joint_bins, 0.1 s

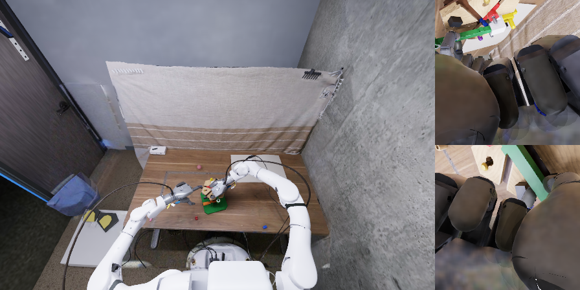R joints 44 -22 -113 -69 -70 50 -41, 506 54 201, 12 6 -99, 23 -97 -3, 11, tips -11 -157 231, -8 -172 230, 4 -138 136, 28 -137 128, 36 -151 114. L joints 76 74 -12 -111 19 -34 -5, 466 187 281, 23 -39 -89, 81 -43 39, 92, tips -68 118 222, -69 224 220, -24 140 124, -1 144 121, 16 150 113. Camera -42 73 1317, 67 -2 -74, -2 -100 1

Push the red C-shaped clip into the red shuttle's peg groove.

128 130 128 131 127 128 126 0 128 128 128 128 128 128 128 128 128 128 128 128 128 128 128 128 128 128 128 128 128 128 253 128 128 128 128 128 128 128 128 128 128 128 128 128 128 128
